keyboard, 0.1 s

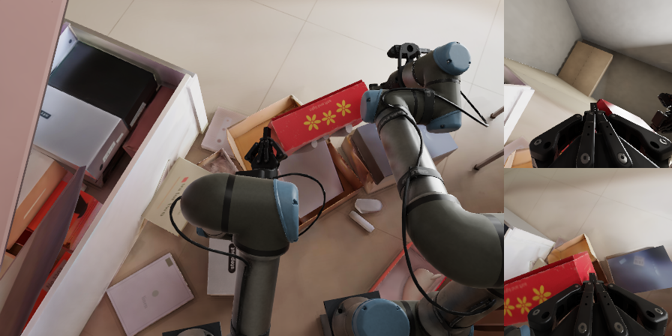R 357 1051 626, -28 92 26, 96 25 14, 0. L 43 1047 509, 7 -13 99, 85 -52 -13, 0. Camera 1579, 0 93 36, 100 0 0

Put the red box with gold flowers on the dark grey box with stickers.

R> d5 f2 s2 e1 L> d4 f3 w1
